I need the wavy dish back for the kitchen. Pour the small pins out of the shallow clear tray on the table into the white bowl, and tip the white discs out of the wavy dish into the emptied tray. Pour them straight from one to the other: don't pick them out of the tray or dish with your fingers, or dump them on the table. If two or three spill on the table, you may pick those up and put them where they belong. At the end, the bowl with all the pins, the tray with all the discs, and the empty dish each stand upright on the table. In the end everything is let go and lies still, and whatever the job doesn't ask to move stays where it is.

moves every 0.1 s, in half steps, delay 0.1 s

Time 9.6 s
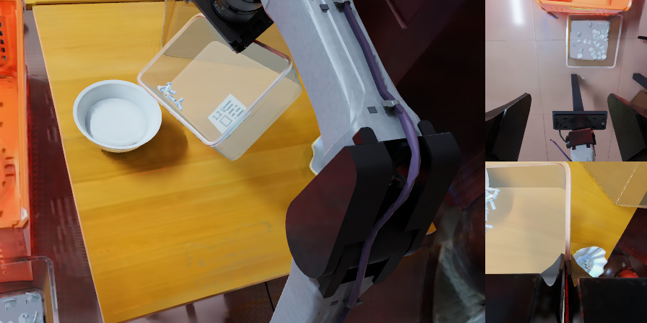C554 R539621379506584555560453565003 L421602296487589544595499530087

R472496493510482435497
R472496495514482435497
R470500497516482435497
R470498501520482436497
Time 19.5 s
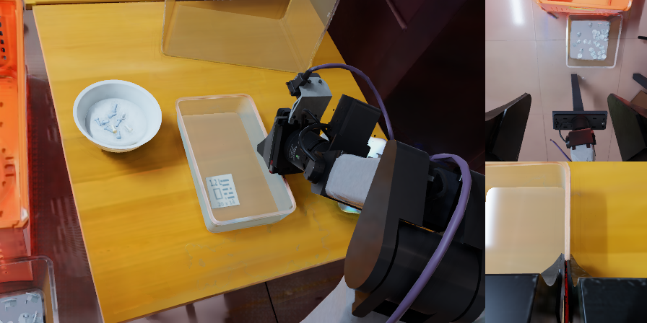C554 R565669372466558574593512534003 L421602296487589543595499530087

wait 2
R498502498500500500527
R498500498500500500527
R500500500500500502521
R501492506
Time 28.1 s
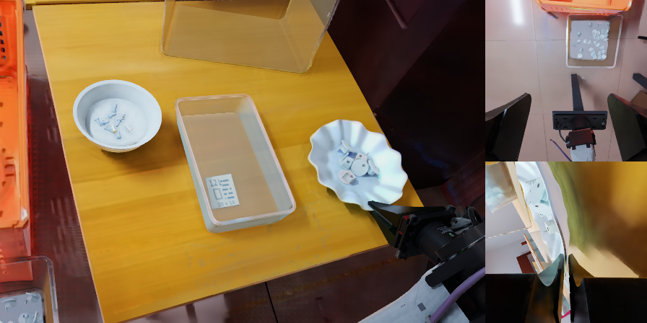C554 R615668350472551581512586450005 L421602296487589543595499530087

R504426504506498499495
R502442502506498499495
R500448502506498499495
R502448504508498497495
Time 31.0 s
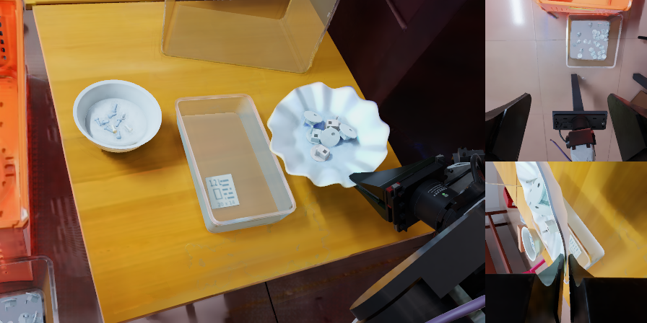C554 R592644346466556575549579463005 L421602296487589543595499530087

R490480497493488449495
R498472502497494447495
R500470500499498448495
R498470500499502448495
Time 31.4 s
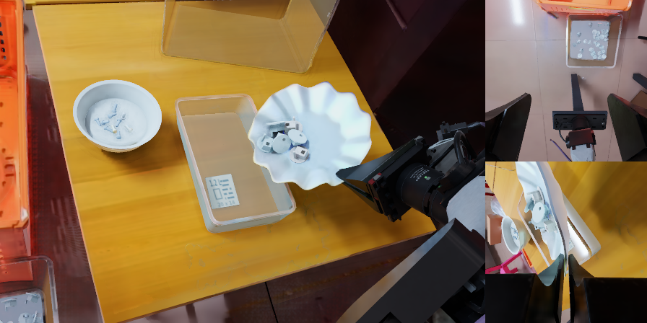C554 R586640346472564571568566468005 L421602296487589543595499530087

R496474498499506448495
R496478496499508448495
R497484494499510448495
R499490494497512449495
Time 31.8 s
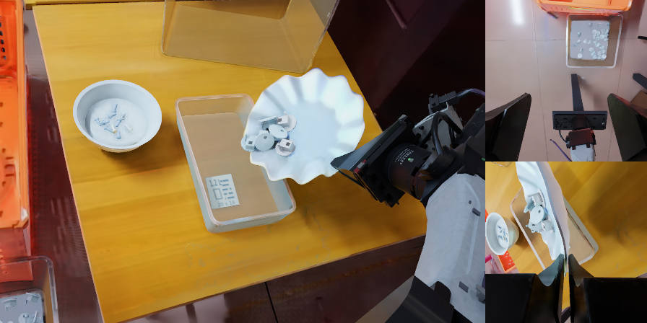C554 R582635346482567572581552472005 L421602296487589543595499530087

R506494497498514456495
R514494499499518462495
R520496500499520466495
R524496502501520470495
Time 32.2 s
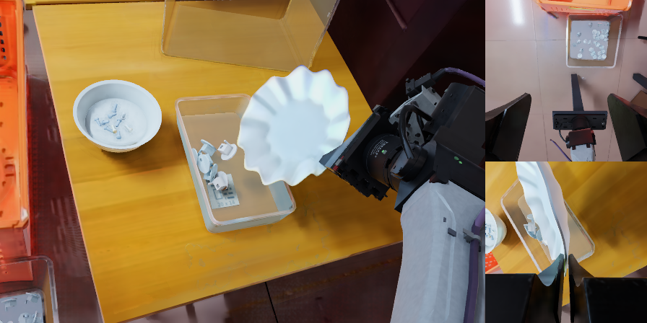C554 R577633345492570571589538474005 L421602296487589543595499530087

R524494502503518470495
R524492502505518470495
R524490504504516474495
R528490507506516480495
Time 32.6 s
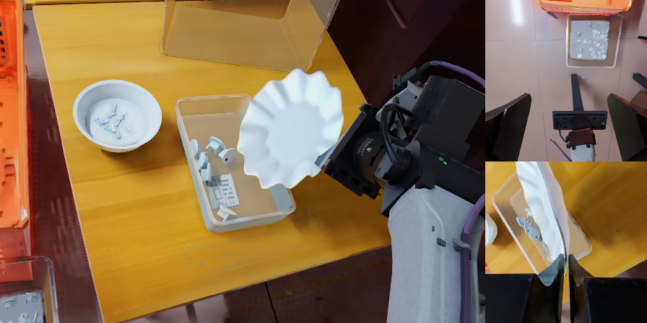C554 R575633344498571571592530473005 L421602296487589543595499530087

R533492507506518482495
R532492507505516484495
R530490507505516486495
R528490507505514486495
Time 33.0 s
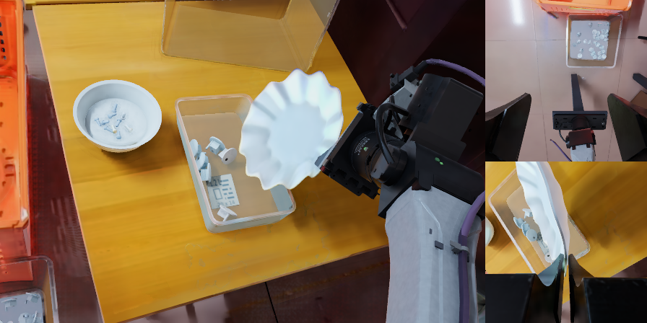C554 R575633344501571570592527472005 L421602296487589543595499530087

R525490508507514487495
R521492508507510489495
R519492510507508491495
R515490511507506495495
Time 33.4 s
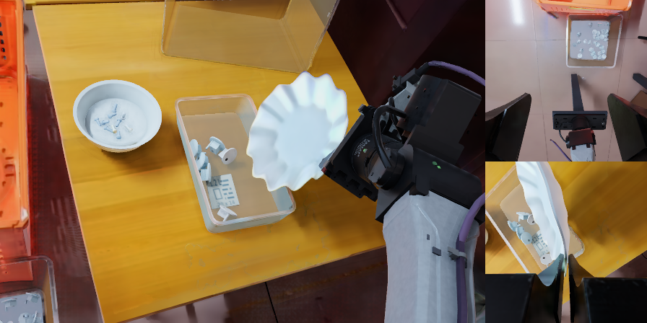C554 R577633343506571570592524468005 L421602296487589543595499530087

R509492511504502496495
R503496506
R502498504
hold
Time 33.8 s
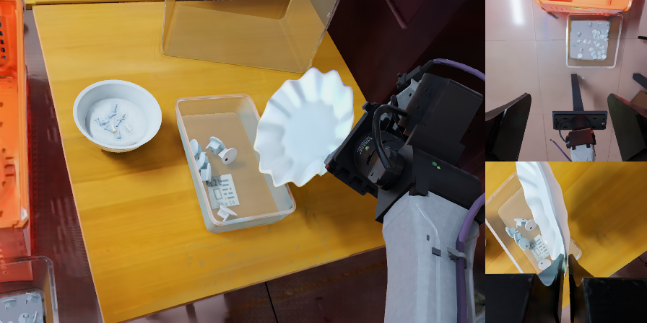C554 R579632345509569572592523467005 L421602296487589543595499530087

hold
hold
R508492501499500510495
R518484502498500518495
R528490503497498532495
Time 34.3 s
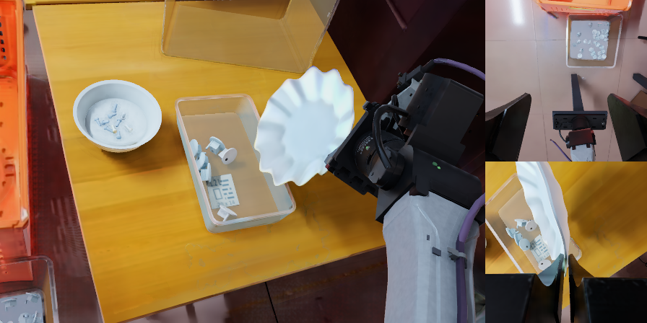C554 R579632345509569572591524466005 L421602296487589543595499530087

R532498501496496544495
R520516496495490554495
R509528493493486560495
R497530492494484564495
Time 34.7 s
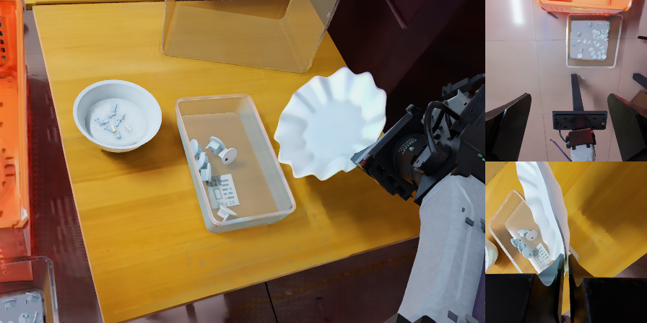C554 R590633346501569572583539461005 L421602296487589543595499530087

R493526493498484564495
R487524487500488564495
R482524482502494564495
R482522478504502565495
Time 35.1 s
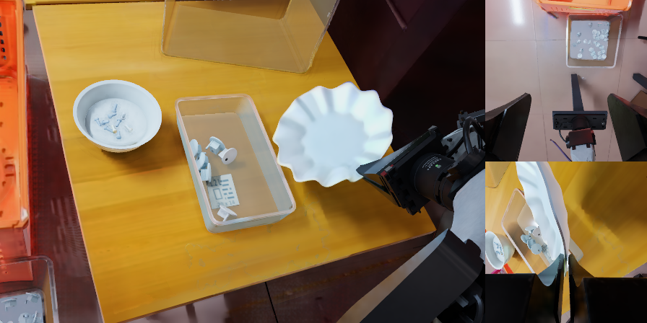C554 R595640346484569571570558459005 L421602296487589543595499530087

R488524477504508565495
R504534480506516567495
R521542486506520565495
R534546497508520561495
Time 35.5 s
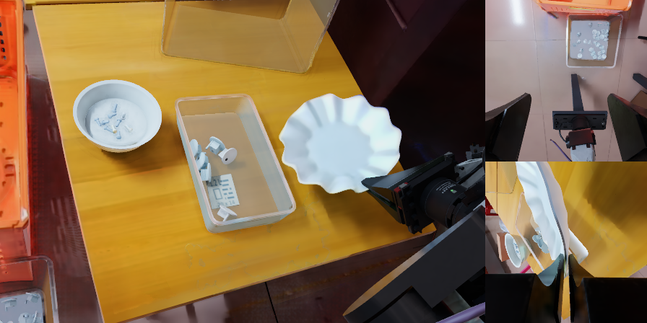C554 R599645344476563574552573455005 L421602296487589543595499530087

R538546505511518555495
R529538509512516549495
R525540510514512543495
R523546512514510539495
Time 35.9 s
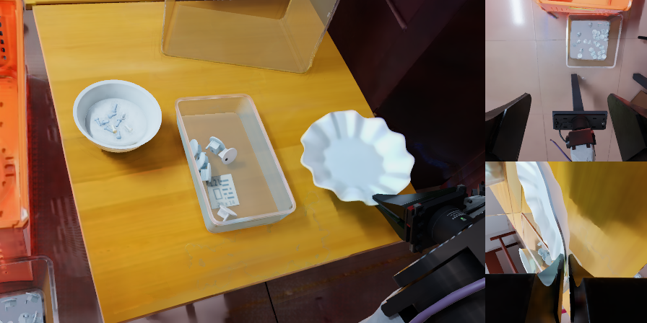C554 R609655345476557578533581451005 L421602296487589543595499530087

R509534509513504535495
R505532507511504533495
R507526507511502531495
R507528507511502529495
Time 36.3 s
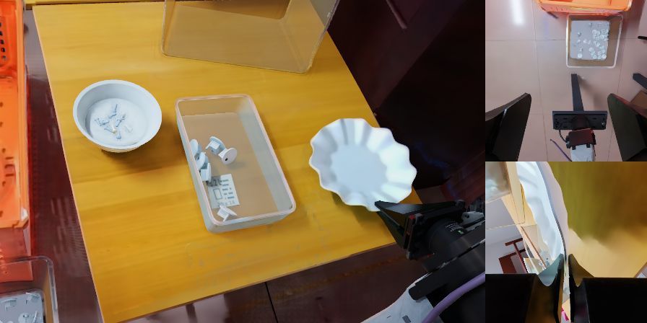C554 R614663347476553581524584452005 L421602296487589543595499530087

R508528505509500529495
R498520504510498525495
R492514501510498521495
R486510499508498519495
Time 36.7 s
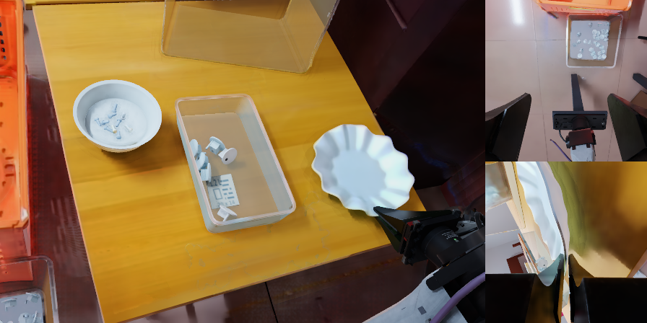C554 R617669348475551582519586453005 L421602296487589543595499530087

R484514495506498521495
R479516492504496522495
R477518490502496524495
R477516488500498522495
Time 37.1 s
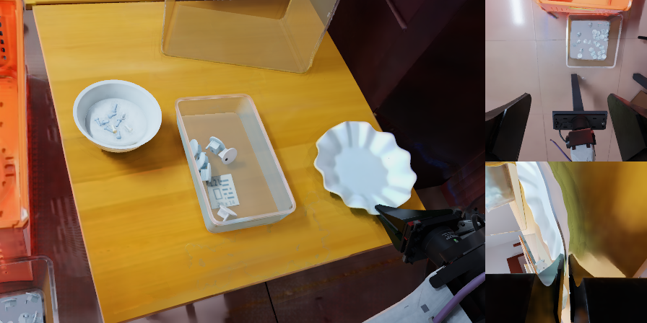C554 R619670349475548584520587456005 L421602296487589543595499530087

R477516488500498522495
R477516486498498520495
R475516486498498522495
R475516486498498522495
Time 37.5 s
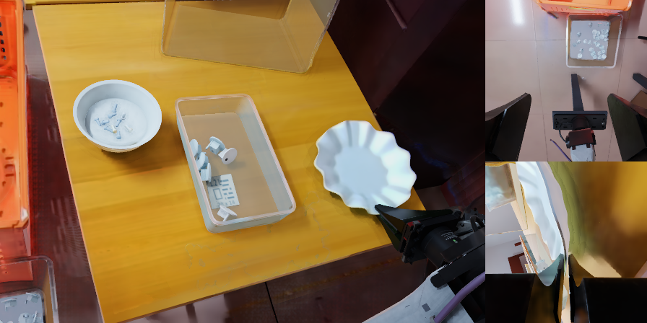C554 R619670349475547584520588457005 L421602296487589543595499530087

R475516486498498522495
R475516486498498522515
R477512486496498520515
R479508488497498516513
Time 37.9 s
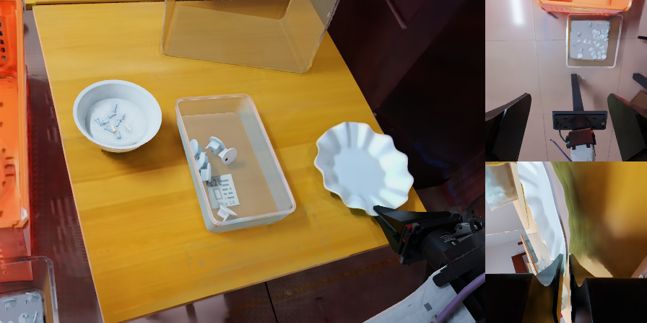C554 R618671349473546585517589457012 L421602296487589543595499530087

R481504490497498512500
R485504491497498510500
R489506493497500506500
R495502488
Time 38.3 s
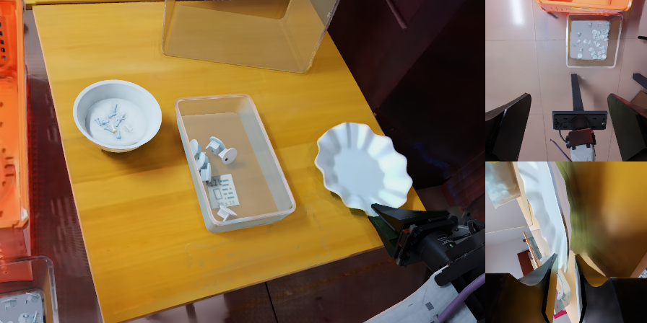C554 R617671348471545584514589457019 L421602296487589543595499530087

R501498484
R509486473498500500509
R513478465500498498509
R518464455500498496509
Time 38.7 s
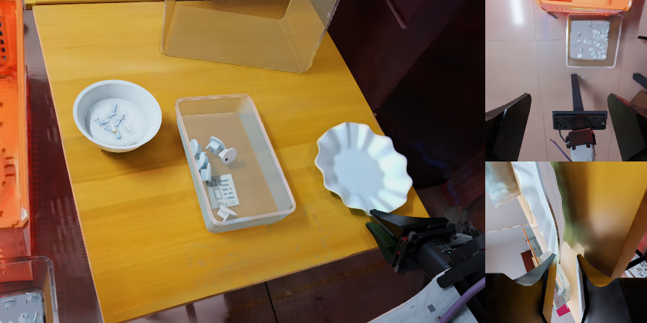C554 R616672345470546584510589455025 L421602296487589543595499530087

R526452452503498492500
R527430448503496492505
R523412444503496492500
R516386453505494490540
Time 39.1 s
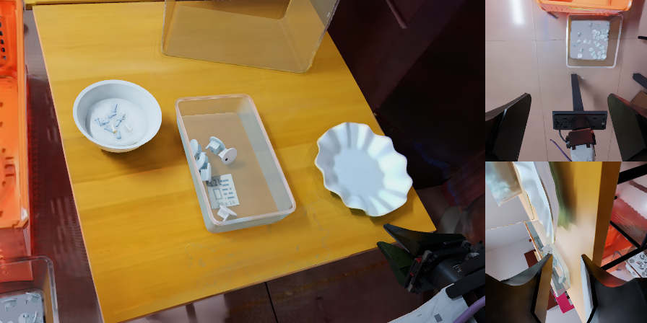C554 R620669336470546584508589454032 L421602296487589543595499530087

R508370461505494490540
R498372476503494492538
R493382485503494494515
R489418491500496498508
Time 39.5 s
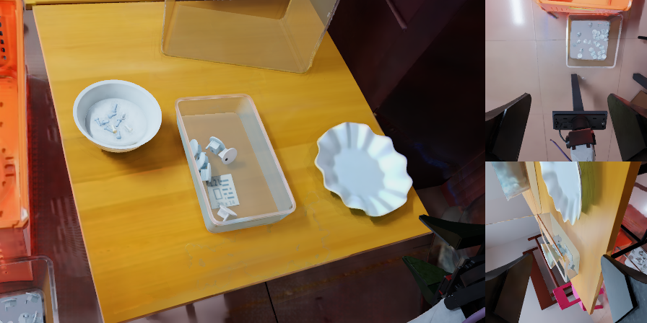C554 R624653330471546584511589456086 L421602296487589543595499530087

R488444495
R490462497
R496466500501498494500
R500466500503498492500
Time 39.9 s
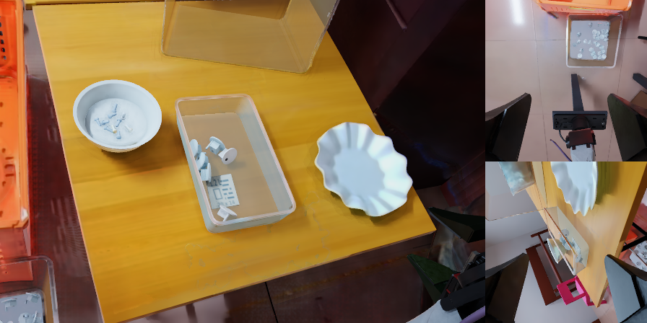C554 R622650330469545584509589455086 L421602296487589543595499530087

R502468500503498490500
R504470500503500490500
R502480500503500492500
R502490500
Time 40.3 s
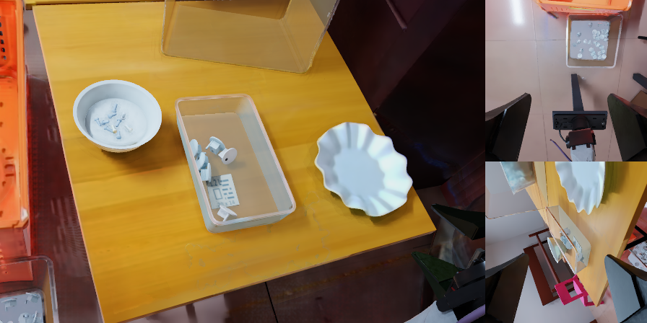C554 R622646329470545584512589456086 L421602296487589543595499530087

hold
hold
hold
hold
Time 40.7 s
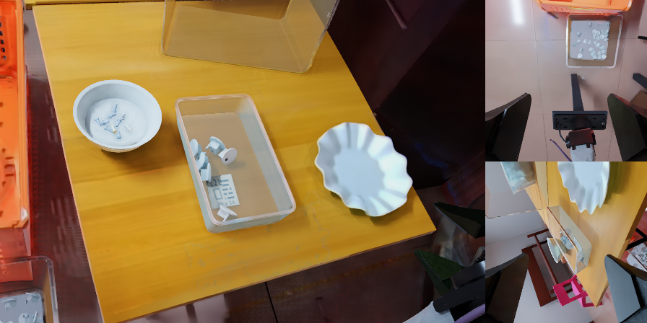C554 R622645329470545584513589456086 L421602296487589543595499530087

hold
hold
hold
hold
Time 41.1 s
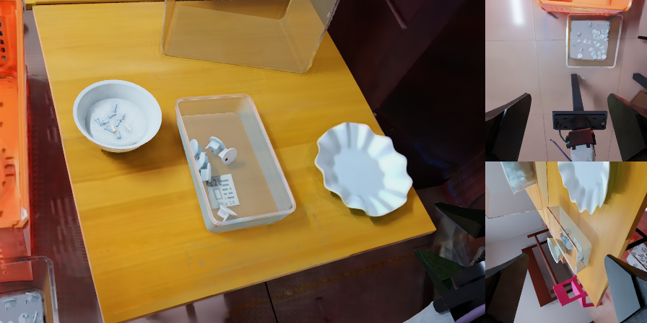C554 R622645329470545584513589457086 L421602296487589543595499530087

hold
hold
R500504500
hold
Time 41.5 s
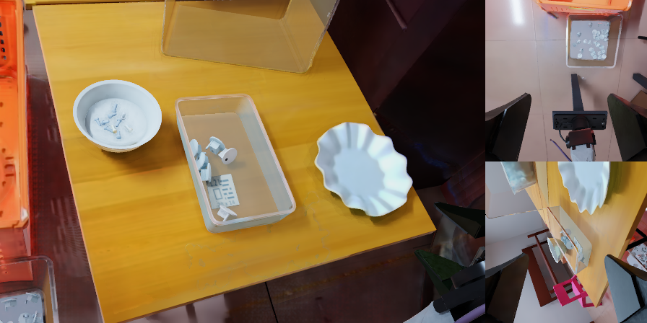C554 R622645329470545584513589457086 L421602296487589543595499530087

hold
hold
hold
